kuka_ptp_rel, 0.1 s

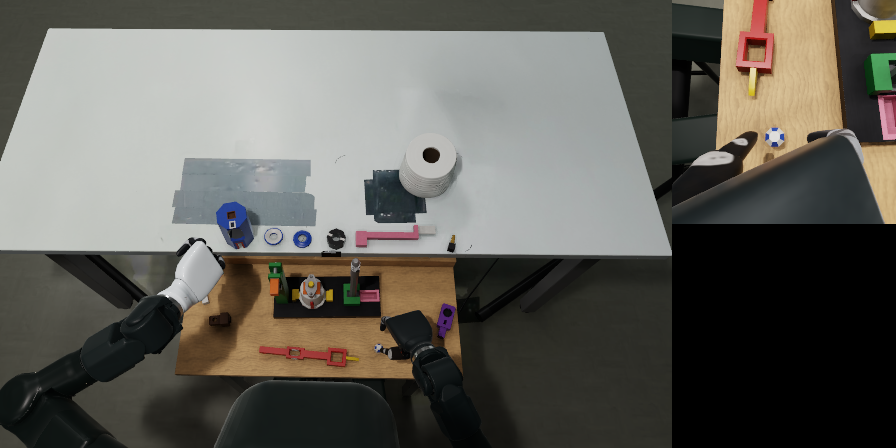R joints -12 -22 20 -25 -64 9 54, 351 -130 -2, 0 52 -85, 100 2 1, 39, tips -16 84 195, -9 137 187, -19 101 133, -40 110 125, -61 122 120. L joints -45 63 -38 -35 65 -4 -50, 438 263 177, 26 23 -94, 67 -75 0, 25, tips 61 96 162, 53 155 157, 50 112 118, 72 114 107, 94 120 97. Camera 77 -37 1145, 44 2 -90, 5 -100 0

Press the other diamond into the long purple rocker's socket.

R: PTP_REL {A1 0.75, A2 0.78, A3 -0.33, A4 0.40, A5 -0.68, A6 -0.96, A7 -0.27}
R: GRIP(45.8)
L: GRIP(28.3)
